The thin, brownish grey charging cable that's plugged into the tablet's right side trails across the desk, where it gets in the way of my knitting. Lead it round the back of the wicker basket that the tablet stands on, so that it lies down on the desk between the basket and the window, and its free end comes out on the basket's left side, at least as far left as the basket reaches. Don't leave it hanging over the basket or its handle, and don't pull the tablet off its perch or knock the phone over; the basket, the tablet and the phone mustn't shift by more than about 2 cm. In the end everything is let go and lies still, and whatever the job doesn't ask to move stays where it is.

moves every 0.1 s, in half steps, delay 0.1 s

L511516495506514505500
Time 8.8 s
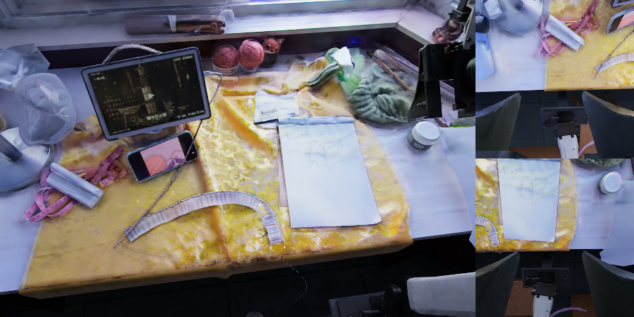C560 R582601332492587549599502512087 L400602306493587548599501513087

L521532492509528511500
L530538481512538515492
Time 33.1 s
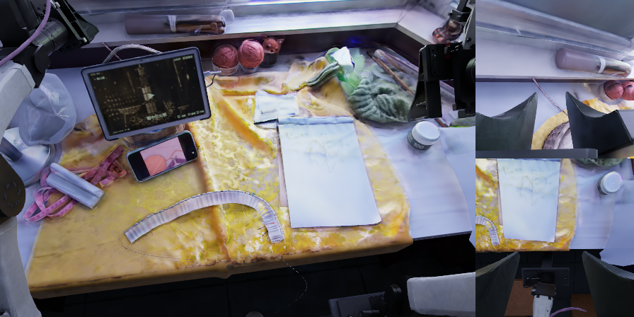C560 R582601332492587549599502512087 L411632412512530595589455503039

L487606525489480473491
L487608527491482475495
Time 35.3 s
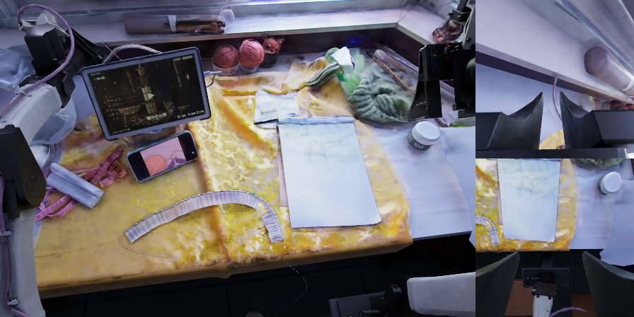C560 R582601332492587549599502512087 L409653419504530595575436517023

L500496500
L500496500
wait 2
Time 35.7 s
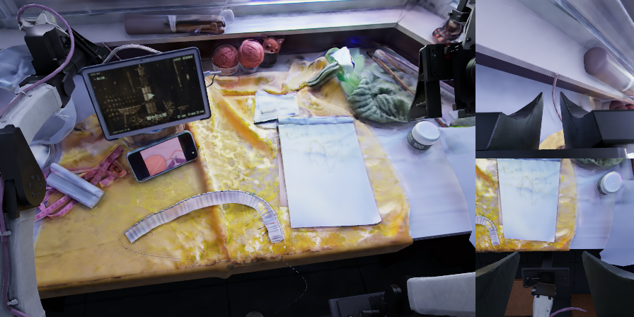C560 R582601332492587549599502512087 L409653419504530595575436517023

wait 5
L509506513
L517516526
L515522530498502500500
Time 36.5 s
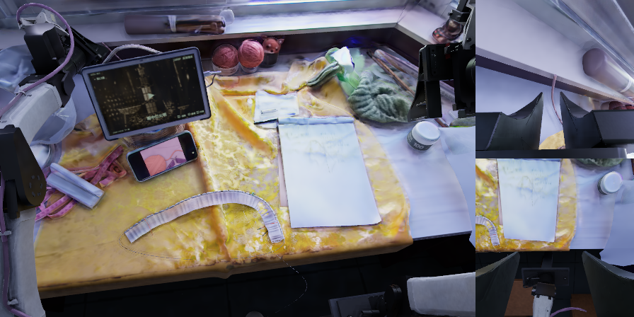C560 R582601332492587549599502512087 L409650421504527596575436515023

L519540524494502499500
L518544520494502499500
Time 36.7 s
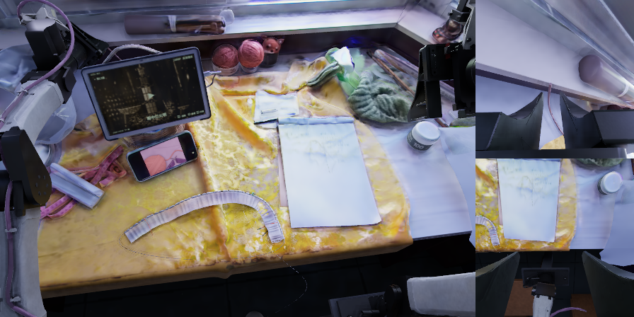C560 R582601332492587549599502512087 L409652423504528596575436515023

L514536520
L511524513496500500493
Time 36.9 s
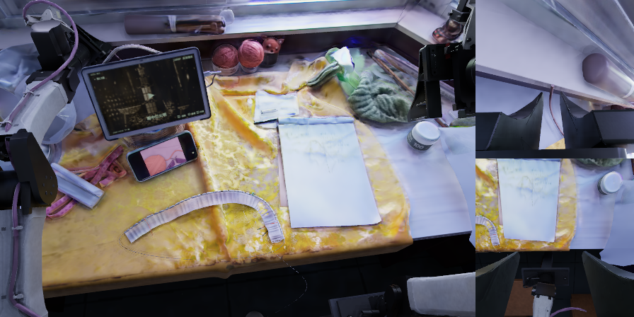C560 R582601332492587549599502512087 L410654425505528596575436515023

L510520505496500500493
L508516501
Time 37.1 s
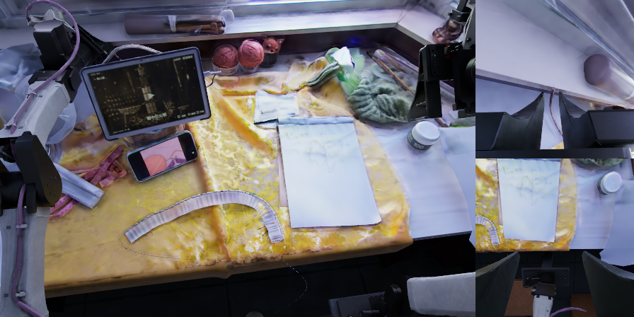C560 R582601332492587549599502512087 L410654426505529596575436515016

L508516501
L508516501
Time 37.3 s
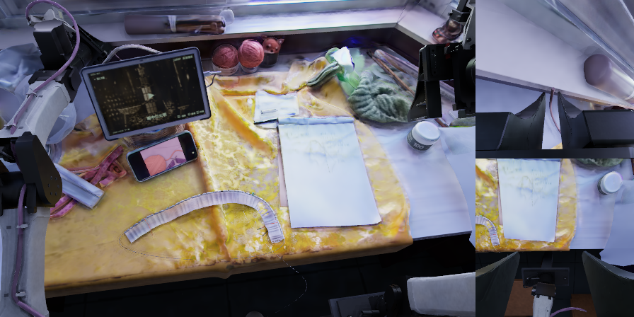C560 R582601332492587549599502512087 L410654426505529596575436515016

L508516501
L508518501496500500484
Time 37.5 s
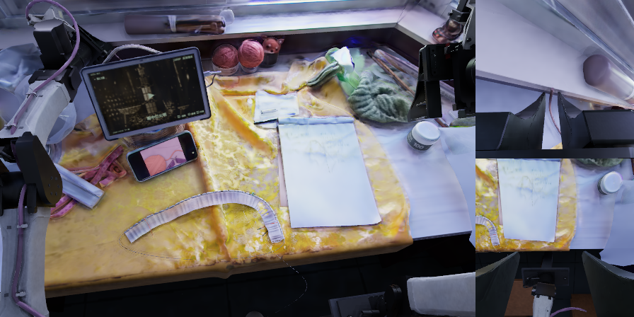C560 R582601332492587549599502512087 L411654426505529596575436515016

L504516500498500500484
L500510500498498500495
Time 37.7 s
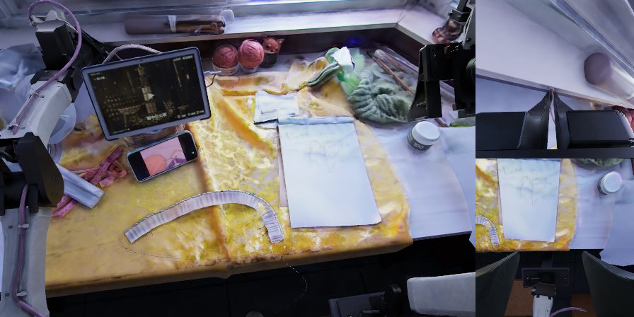C560 R582601332492587549599502512087 L411656426505530595575436516003

L500504500
L500504500
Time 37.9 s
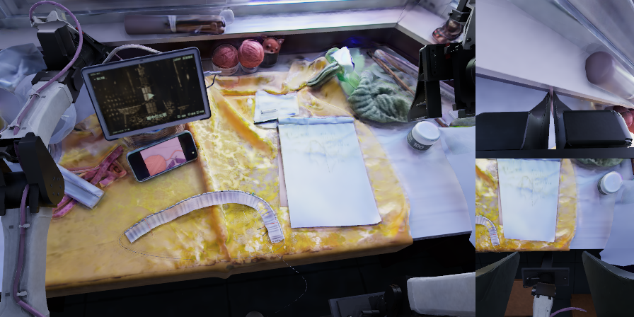C560 R582601332492587549599502512087 L411656426505530595575436516003

hold
hold
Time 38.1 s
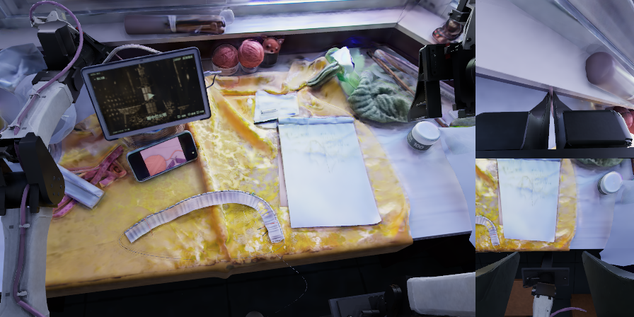C560 R582601332492587549599502512087 L411656426504530595575436517003

L500504500
L488498481488494497498
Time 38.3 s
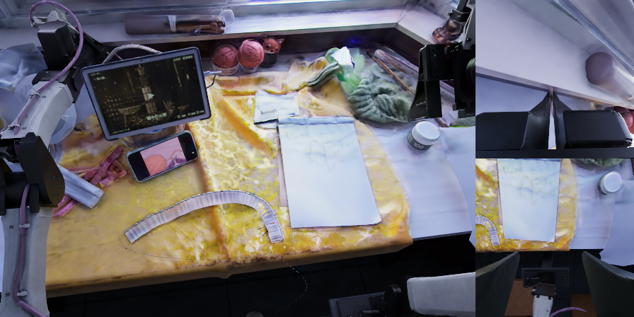C560 R582601332492587549599502512087 L411656426504530595575436517003

L476492461479488494498
L466480446473484493498
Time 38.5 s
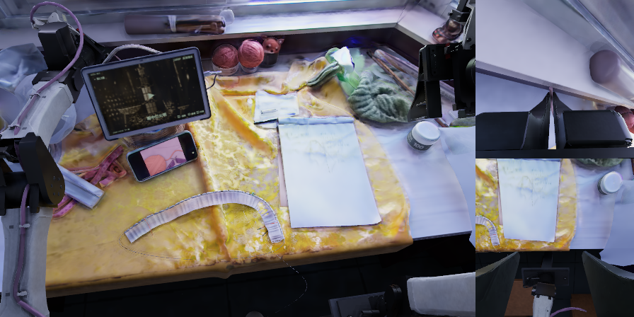C560 R582601332492587549599502512087 L411662423503538592574437524003

L458438445477480493498
L455402451486476496498
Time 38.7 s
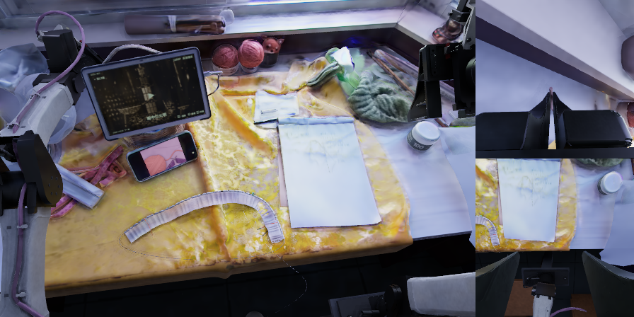C560 R582601332492587549599502512087 L411666418500551586571439535003

L449396454490474501498
L451414468496478502498
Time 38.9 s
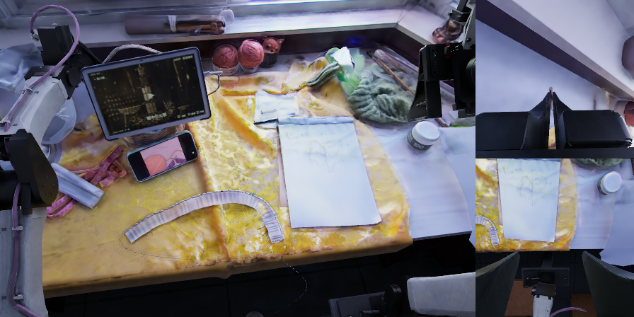C560 R582601332492587549599502512087 L409661414496555583569441542003

L451432470496478504498
L451442470495476506498
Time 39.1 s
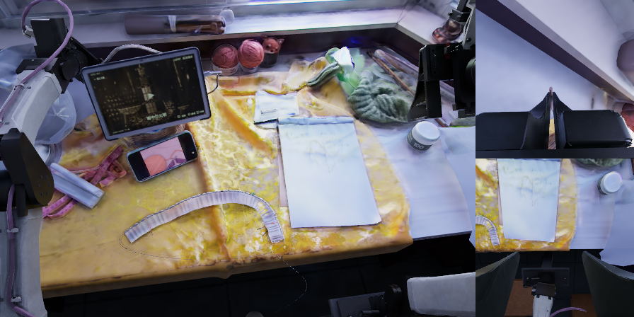C560 R582601332492587549599502512087 L407660412492559580567444548003

L453434471497476508498
L460420481503482506498
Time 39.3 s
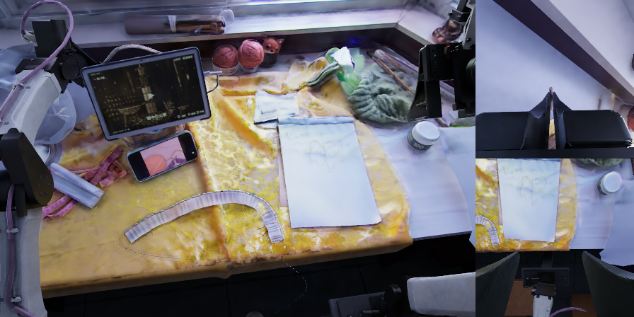C560 R582601332492587549599502512087 L406662410488563577565447554003

L464418482505484507498
L466422484505486507498
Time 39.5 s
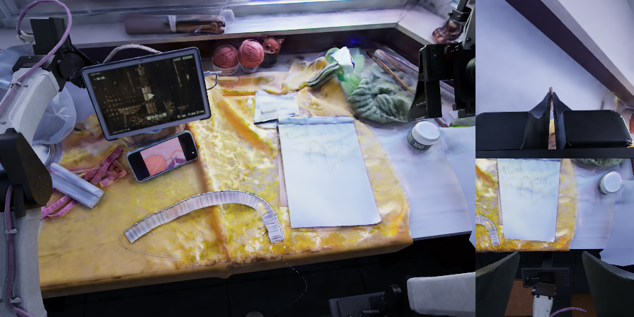C560 R582601332492587549599502512087 L404662408485565575564449557003

L468422484505486507498
L470418485505486507498
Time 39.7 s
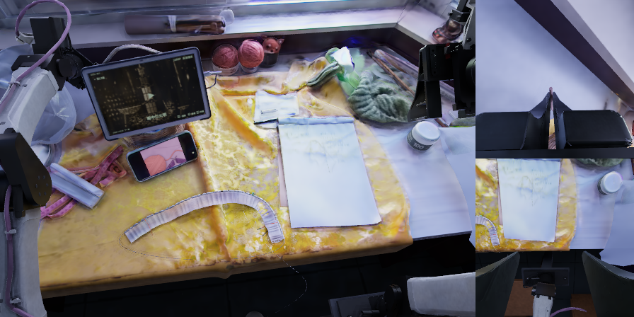C560 R582601332492587549599502512087 L403662406482567572563452561003

L469414487507486507498
L471408491509486507498
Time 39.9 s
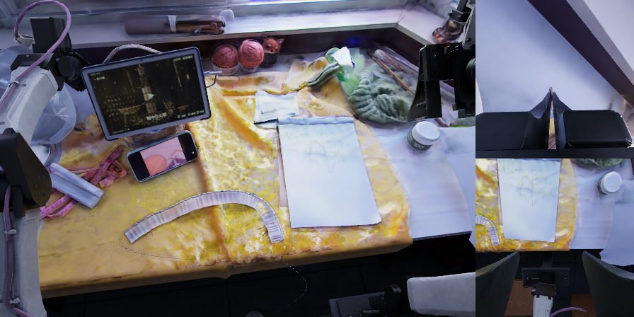C560 R582601332492587549599502512087 L402663405479569569562454564003

L474410495511488505498
L480410500514492504498
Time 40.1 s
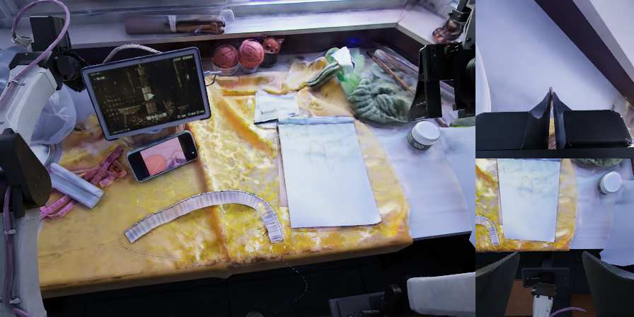C560 R582601332492587549599502512087 L401662404477570568561456566003

L484416502516494504498
L486418502514496504498
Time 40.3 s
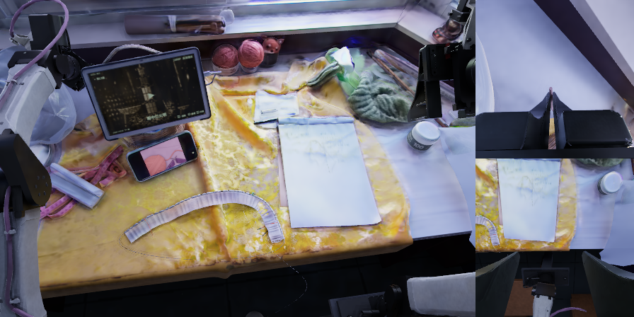C560 R582601332492587549599502512087 L401661404476570568560456566003

L486420502514498504498
L488420503514498504498
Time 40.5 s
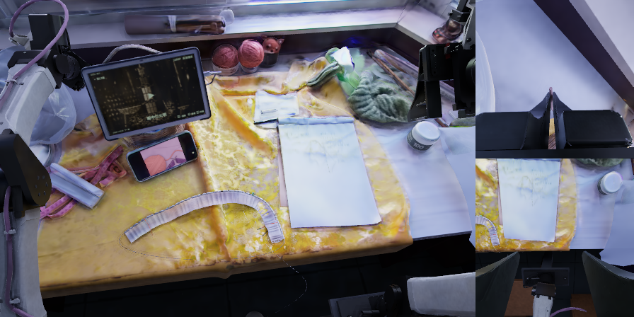C560 R582601332492587549599502512087 L401661404476569568560456567003

L488426503514498502498
L490444501510498501498
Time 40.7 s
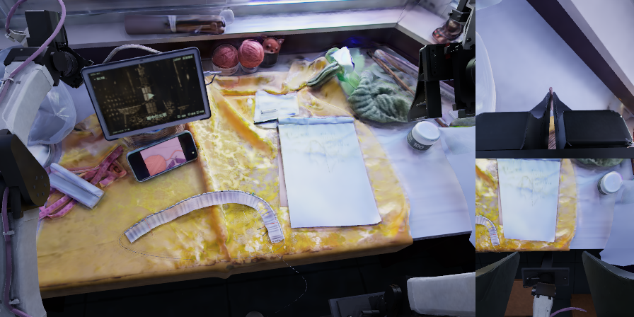C560 R582601332492587549599502512087 L400655404475567570560454565003

L490472501
L490500499
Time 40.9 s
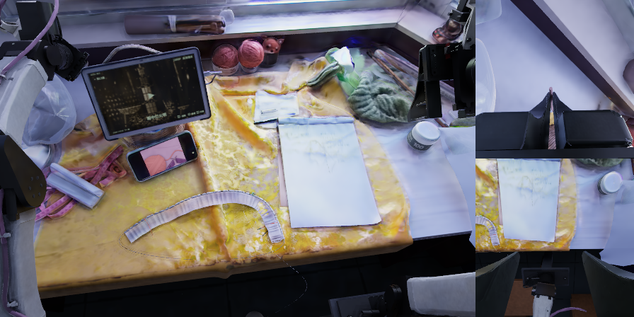C560 R582601332492587549599502512087 L400649405475564573561452563003

L492516497
L496518498
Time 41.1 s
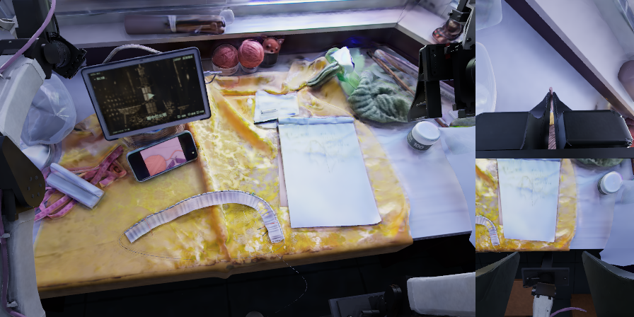C560 R582601332492587549599502512087 L399649405474564573560452564003

L500516498
L502516498
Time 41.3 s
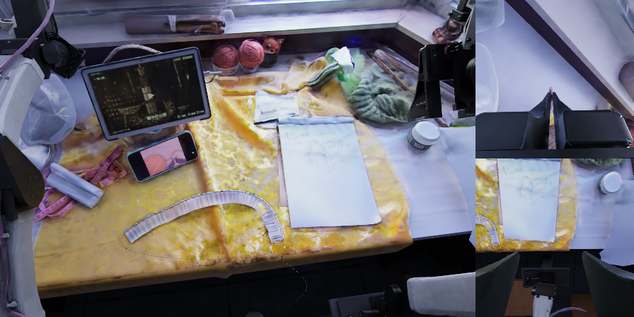C560 R582601332492587549599502512087 L399649405474564573560452564003

L500516498
L502516498
L502516498
L502516498
L502514498
L504526500496504502498
L508538503494506501498
L510550503492510503498
L513560506490512503498
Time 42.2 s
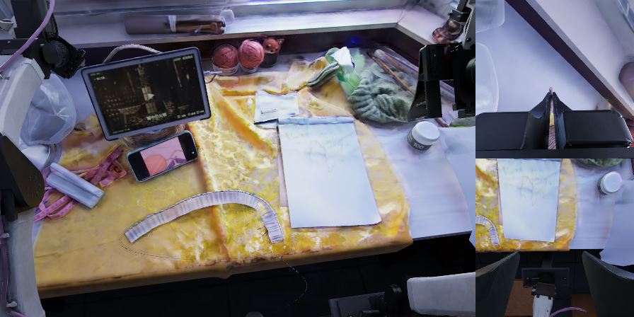C560 R582601332492587549599502512087 L399650405474564572561453564003

L513552506492512503532
L513536506494510501532
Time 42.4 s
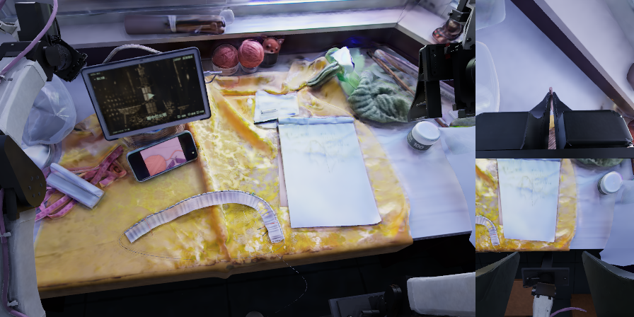C560 R582601332492587549599502512087 L399655404474566570562455565011

L511514505498508502522
L511506507500506502500
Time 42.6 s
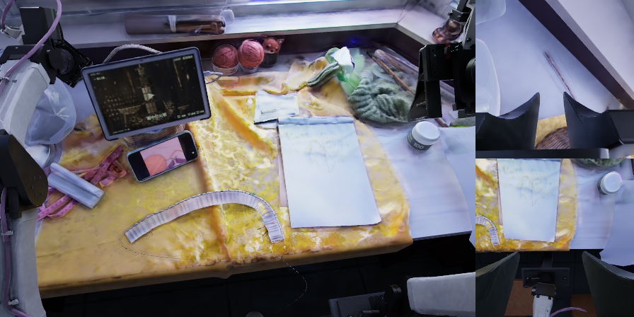C560 R582601332492587549599502512087 L399656404475567570562456565034

L511506507500506500500
L511506507500506500500
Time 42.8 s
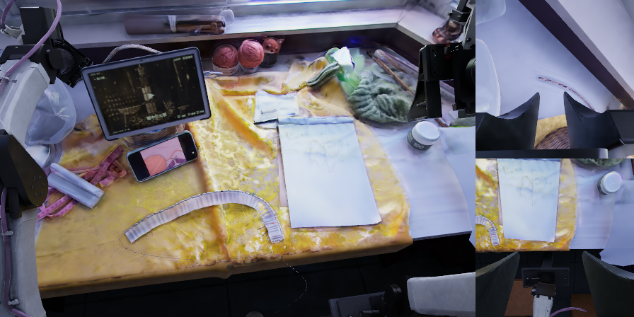C560 R582601332492587549599502512087 L399656405475567570562456564034

L511508505500506500500
L514482498501514506500
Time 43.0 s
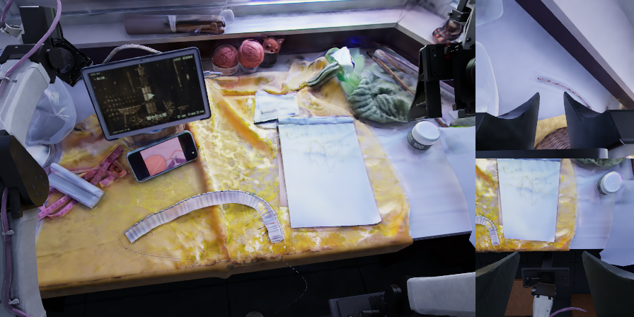C560 R582601332492587549599502512087 L399656405475567570563456564034

L517450490503522512500
L518426484506530517500
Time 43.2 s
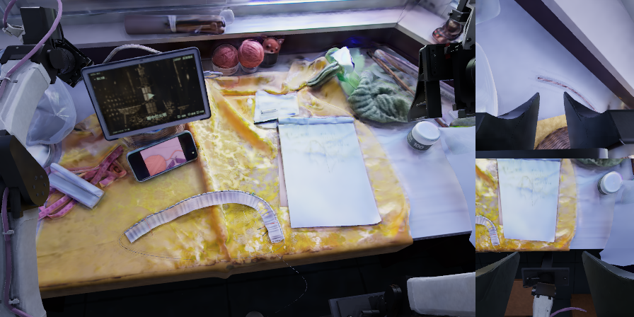C560 R582601332492587549599502512087 L400657405477567571567458562034

L519398478510534521500
L521374478515540524510
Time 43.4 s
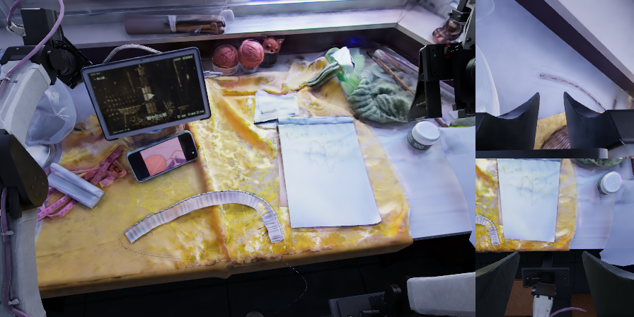C560 R582601332492587549599502512087 L401656403480567571573462557034

L521366478519542526510
L521382476517544528513
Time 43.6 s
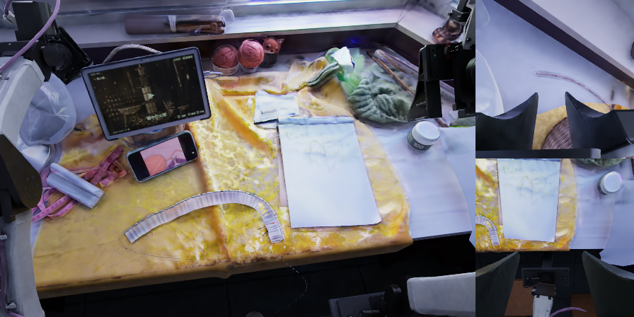C560 R582601332492587549599502512087 L402647402484563576580464547043

L521402474513546528508
L521414474511546527511
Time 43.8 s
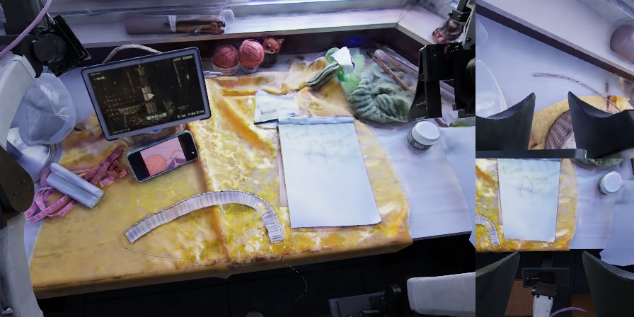C560 R582601332492587549599502512087 L403640401488560579587468537050

L523416474511546527507
L523410472513546528510
